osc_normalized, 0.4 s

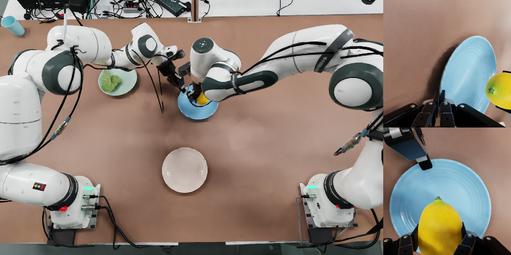R 424 -13 79, 2 0 -100, 56 -83 1, 60. L 497 74 27, -44 -52 -73, -47 -56 68, 5. Camera -108 19 1021, 38 1 -93, -1 -100 -2

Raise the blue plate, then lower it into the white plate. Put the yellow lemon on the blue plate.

[0.013, -0.001, -0.083, -0.001, 0.004, 0.000, 0.57, 0.000, 0.000, 0.000, 0.000, 0.000, 0.000, 1.00]
